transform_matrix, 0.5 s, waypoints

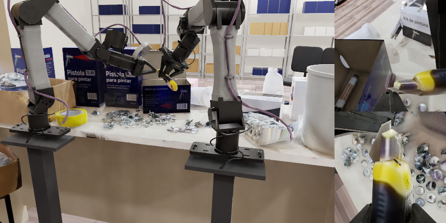R 310 -35 192, 3 61 -79, 74 -55 -39, 27. L 344 22 206, 58 -75 -33, -81 -56 -16, 0. Camera -741 -349 392, 92 26 -30, 27 -96 0
right matrix: 0.671 0.741 0.032 0.310 0.573 -0.546 0.611 -0.035 0.470 -0.391 -0.791 0.192; gripper: 0.027
left matrix: 0.070 -0.814 0.576 0.344 -0.362 -0.559 -0.746 0.022 0.930 -0.156 -0.334 0.206; gripper: 0.000

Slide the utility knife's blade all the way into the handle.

right matrix: 0.675 0.737 0.011 0.307 0.584 -0.544 0.602 -0.036 0.450 -0.400 -0.798 0.192; gripper: 0.015
left matrix: 0.068 -0.783 0.618 0.343 -0.372 -0.594 -0.713 0.012 0.926 -0.181 -0.332 0.210
